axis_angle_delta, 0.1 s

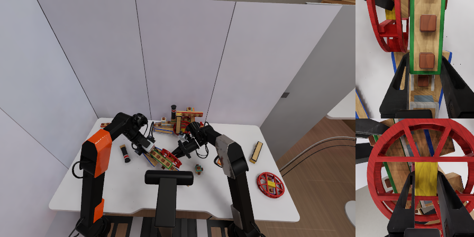R 284 1 127, -36 83 -42, -5 -47 -88, 24. L 289 93 140, -17 -60 -78, -78 57 -27, 31. Camera -100 -13 808, 70 -1 -72, 3 -100 4

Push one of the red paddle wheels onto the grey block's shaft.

right position: 0.0 0.2 0.1; rotation: 0.19 -0.98 -0.04 0.6; gripper: 0.0
left position: 0.0 0.1 -0.1; rotation: 0.99 0.13 0.01 0.4; gripper: 0.0
